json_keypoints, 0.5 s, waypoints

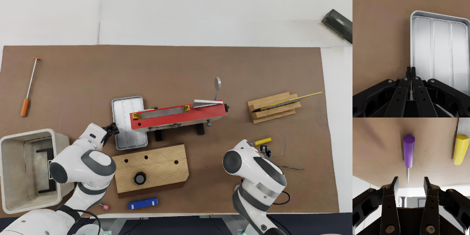R 361 -411 70, -10 -71 -69, 99 -13 0, 47. L 529 281 34, 47 -18 -86, 12 -96 26, 4. Camera 451 16 885, 13 -3 -99, -1 -100 3
{"right": {"points": [372.4, -325.4, 153.1, 327.6, -406.6, 69.8, 394.5, -415.4, 69.7]}, "left": {"points": [471.9, 301.9, 137.8, 530.2, 269.3, 37.5, 527.3, 292.3, 31.2]}}

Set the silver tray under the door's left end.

{"right": {"points": [372.5, -325.2, 153.2, 327.6, -406.4, 70.0, 394.6, -415.2, 69.8]}, "left": {"points": [474.5, 288.2, 123.0, 532.9, 258.4, 21.9, 530.1, 277.9, 16.7]}}
